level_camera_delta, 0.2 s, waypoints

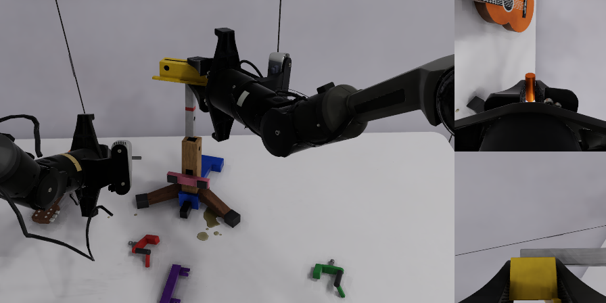R -47 360 645, -57 12 81, -4 98 -17, 27. L -204 527 640, 24 49 84, 0 -86 50, 11. Camera 618, 0 62 78, 100 0 0

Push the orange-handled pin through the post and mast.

R500500500500500500473 L551473517529522500489
